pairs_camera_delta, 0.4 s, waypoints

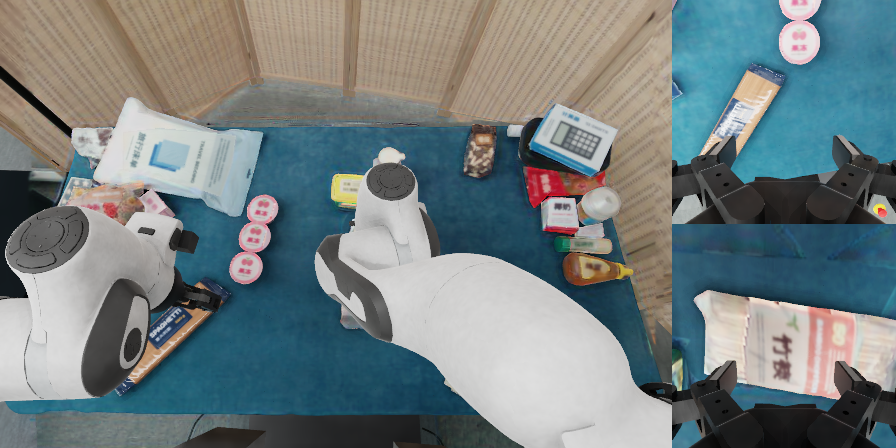R 78 59 841, 0 37 93, 4 93 -37, 85. L -255 129 644, 0 36 93, 98 18 -7, 85. Camera 879, 0 -36 -93

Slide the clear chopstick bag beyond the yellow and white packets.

R: position x=-1 y=+0 z=-1 rotation rx=+0.1 ry=-0.1 rz=-0.4 | L: position x=+0 y=+0 z=+1 rotation rx=-0.2 ry=-0.1 rz=+0.1 grip=+1
